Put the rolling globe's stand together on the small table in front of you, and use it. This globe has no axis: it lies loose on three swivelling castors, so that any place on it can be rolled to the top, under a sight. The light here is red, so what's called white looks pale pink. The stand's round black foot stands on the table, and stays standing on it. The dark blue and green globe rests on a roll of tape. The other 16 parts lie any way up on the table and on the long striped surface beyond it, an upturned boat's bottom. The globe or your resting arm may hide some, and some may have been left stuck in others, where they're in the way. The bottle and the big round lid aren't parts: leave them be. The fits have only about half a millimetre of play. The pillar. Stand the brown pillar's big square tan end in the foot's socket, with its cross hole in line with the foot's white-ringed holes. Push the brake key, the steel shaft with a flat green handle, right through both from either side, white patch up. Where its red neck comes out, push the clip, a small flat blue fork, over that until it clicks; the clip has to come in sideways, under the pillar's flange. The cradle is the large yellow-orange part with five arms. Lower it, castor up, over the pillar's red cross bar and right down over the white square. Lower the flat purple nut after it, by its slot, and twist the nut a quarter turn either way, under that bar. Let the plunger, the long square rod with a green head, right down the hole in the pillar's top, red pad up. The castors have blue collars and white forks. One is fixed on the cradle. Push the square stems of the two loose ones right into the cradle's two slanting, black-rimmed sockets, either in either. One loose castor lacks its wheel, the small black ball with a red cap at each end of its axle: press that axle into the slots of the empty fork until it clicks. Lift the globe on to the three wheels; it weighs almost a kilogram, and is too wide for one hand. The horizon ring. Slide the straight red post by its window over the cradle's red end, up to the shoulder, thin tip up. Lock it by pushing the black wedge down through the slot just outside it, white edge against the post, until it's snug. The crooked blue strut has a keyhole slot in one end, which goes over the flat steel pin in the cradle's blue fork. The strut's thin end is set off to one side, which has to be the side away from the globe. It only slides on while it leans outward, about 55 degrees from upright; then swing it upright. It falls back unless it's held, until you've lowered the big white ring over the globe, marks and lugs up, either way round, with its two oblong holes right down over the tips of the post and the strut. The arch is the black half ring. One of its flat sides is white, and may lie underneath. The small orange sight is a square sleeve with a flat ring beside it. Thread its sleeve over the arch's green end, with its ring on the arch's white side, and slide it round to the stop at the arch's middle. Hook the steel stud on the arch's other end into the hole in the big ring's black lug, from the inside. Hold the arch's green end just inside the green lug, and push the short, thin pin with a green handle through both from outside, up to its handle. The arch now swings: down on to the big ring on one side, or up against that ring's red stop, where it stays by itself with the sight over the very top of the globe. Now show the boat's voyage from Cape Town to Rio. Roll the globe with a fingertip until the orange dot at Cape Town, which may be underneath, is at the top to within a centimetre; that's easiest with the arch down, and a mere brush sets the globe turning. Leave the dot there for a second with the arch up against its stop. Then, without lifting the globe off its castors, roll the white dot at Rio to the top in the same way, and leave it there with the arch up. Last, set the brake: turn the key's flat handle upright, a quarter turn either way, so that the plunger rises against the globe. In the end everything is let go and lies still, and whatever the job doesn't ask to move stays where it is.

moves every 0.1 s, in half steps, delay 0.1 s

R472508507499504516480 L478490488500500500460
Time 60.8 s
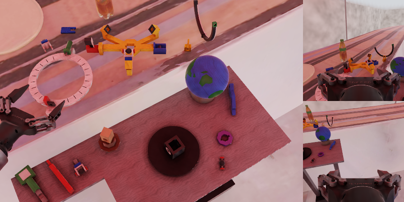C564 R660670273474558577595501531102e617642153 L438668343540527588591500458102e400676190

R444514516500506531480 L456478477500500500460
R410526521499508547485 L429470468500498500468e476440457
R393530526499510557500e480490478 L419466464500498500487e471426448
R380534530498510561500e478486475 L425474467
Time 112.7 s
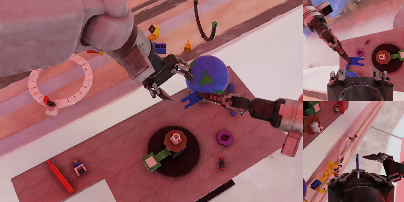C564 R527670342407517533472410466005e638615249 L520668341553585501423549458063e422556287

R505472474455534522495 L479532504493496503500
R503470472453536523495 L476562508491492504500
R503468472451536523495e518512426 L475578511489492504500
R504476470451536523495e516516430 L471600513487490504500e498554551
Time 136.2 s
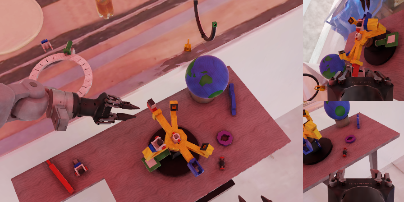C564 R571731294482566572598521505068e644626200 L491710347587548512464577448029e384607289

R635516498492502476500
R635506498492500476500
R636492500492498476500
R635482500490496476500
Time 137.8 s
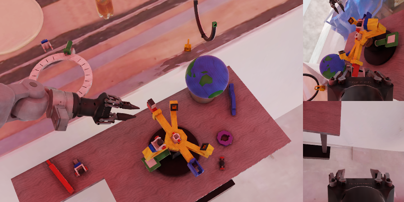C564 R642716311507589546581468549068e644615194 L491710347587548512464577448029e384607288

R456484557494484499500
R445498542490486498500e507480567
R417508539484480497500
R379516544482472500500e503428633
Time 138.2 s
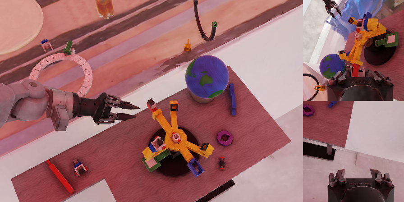C564 R630714324499591542572471563068e645624208 L491710347587548512464577448029e384607288

R361520542480468500500e494430644
R363524536480468500500e486440644
R373524532484470501500e477464628
R387528527487476504500
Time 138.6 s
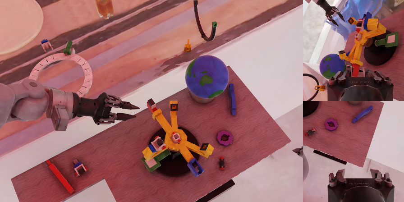C564 R604718331489595530559482579068e644617230 L491710347587548512464577448029e384607288

R388530521487478506500
R384532520487478506500
R385530525489478506500
R396528522489480506500
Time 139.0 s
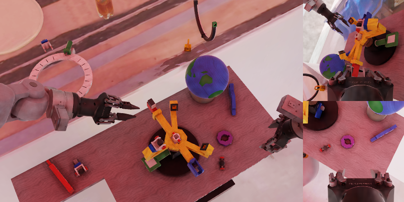C564 R581724336482597519546491588068e637616250 L491710347587548512464577448029e384607288

R408526521489482506500
R431520517493488505500
R448514514495492503500e464490550
R476508506e478484530
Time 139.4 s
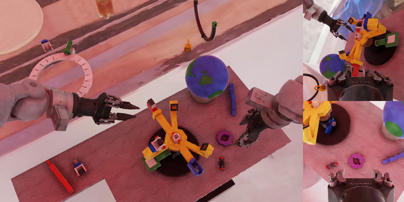C564 R563729339476597510536499593068e629618265 L491710347587548512464577448029e384607288

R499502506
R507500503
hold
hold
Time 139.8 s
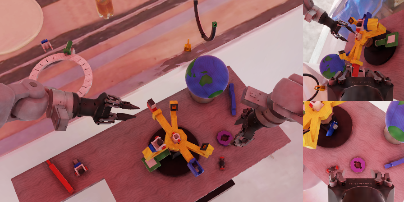C564 R562729339476597509535500594068e626617268 L491710347587548512464577448029e384607288

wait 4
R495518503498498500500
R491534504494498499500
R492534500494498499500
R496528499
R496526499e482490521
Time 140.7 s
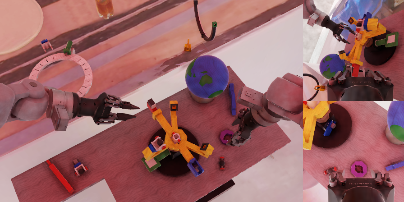C564 R560734341476597507534502594068e624618271 L491710347587548512464577448029e384607288

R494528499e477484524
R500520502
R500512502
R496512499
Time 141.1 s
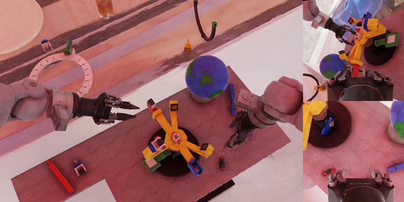C564 R560738341476597506533502594068e621617274 L491710347587548512464577448029e384607288

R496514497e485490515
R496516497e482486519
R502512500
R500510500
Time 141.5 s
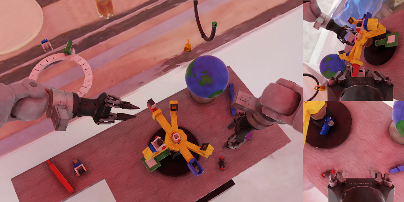C564 R559740341476597506534502594068e619615276 L491710347587548512464577448029e384607288

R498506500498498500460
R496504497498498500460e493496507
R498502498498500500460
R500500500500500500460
